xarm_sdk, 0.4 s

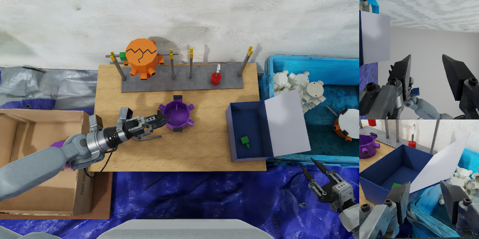R 232 -390 380, 83 39 -40, 48 -87 16, 38. L 364 56 446, 28 -94 17, 6 19 98, 38. Camera 143 1 1184, 28 1 -96, 0 -100 -2
right.set_servo_cartesian([231.6, -389.8, 380.3, 158.7, -64.5, 48.2])
right.set_gripper_position(320)
left.set_servo_cartesian([364.1, 56.2, 446.5, 80.4, 6.6, 15.6])
left.set_gripper_position(318)

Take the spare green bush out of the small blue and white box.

right.set_servo_cartesian([233.4, -356.4, 391.4, 137.0, -31.2, 85.9])
right.set_gripper_position(359)
left.set_servo_cartesian([364.1, 56.2, 446.4, 80.5, 6.6, 15.7])
left.set_gripper_position(316)
